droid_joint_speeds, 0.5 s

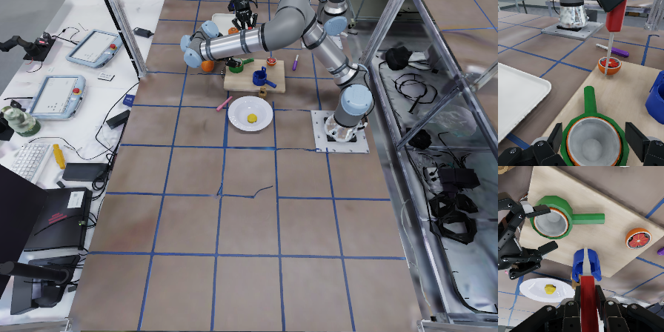R joints 93 -81 105 -99 -56 -298, 452 -63 198, -27 54 -80, -89 -45 -1, 18. L joints -104 -142 -62 -113 57 -207, 513 -41 72, -74 -38 -55, -46 89 0, 74. Camera 462 1122 1000, -2 -48 -88, -100 -1 3

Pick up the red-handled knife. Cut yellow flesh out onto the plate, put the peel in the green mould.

[0.00, 0.00, 0.00, 0.00, 0.00, 0.00, 1.00, 0.03, 0.06, 0.02, -0.08, -0.01, 0.00, 0.08]
